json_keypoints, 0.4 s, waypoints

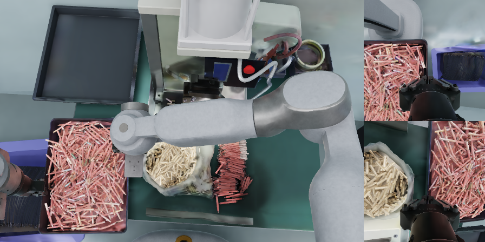R 355 177 27, 12 21 -97, -9 98 20, 6. L 221 388 32, 0 -9 -100, -7 99 -9, 6. Camera 95 9 1009, 34 2 -94, 6 -100 0
{"right": {"points": [340.4, 151.9, 143.5, 355.7, 164.3, 24.4, 353.4, 189.9, 29.7]}, "left": {"points": [220.1, 398.1, 151.4, 219.6, 400.4, 30.7, 221.4, 375.0, 33.0]}}

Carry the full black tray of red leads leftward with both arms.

{"right": {"points": [338.6, 148.7, 139.7, 354.5, 152.8, 19.2, 351.0, 191.2, 26.4]}, "left": {"points": [218.8, 398.9, 149.8, 216.6, 407.7, 28.6, 219.4, 369.2, 32.0]}}
